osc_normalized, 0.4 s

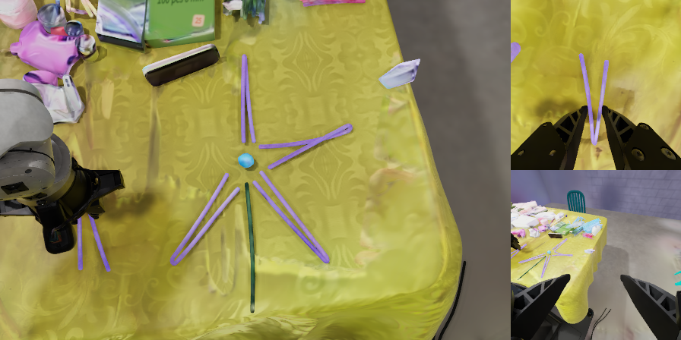R 253 -413 270, 75 30 -60, 37 -93 0, 82. L 372 213 14, 0 0 -100, -13 99 0, 22. Camera 104 12 792, 36 -4 -93, -12 -99 0

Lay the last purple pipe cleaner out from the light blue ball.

[0.000, 0.000, 0.000, 0.000, 0.000, 0.000, -1.00, 0.000, 0.000, 0.000, 0.000, 0.000, 0.000, 0.79]
